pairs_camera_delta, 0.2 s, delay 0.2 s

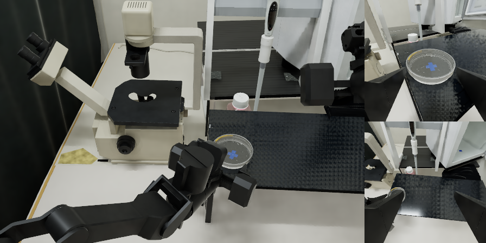R 269 -57 601, -1 -4 100, 100 -3 1, 86. L 94 83 788, 52 -34 78, 84 38 -39, 86. Camera 769, 0 -72 -69

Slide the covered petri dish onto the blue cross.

L: position x=-10 y=+9 z=-13 rotation rx=+0.0 ry=-0.2 rz=-0.1
